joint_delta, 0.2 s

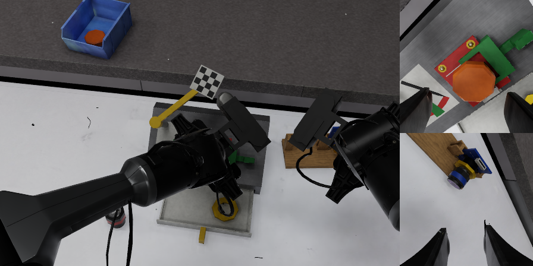R joints 21 97 -79 -31 52 -22, 418 -228 196, 55 -21 -81, 69 -43 58, 29. L joints -45 121 -96 32 47 -22, 423 7 121, 58 1 -82, -56 -72 -41, 63. Camera 18 -46 758, 57 10 -81, 18 -98 0

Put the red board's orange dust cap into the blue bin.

R526490518481494455527 L511535488511465501501
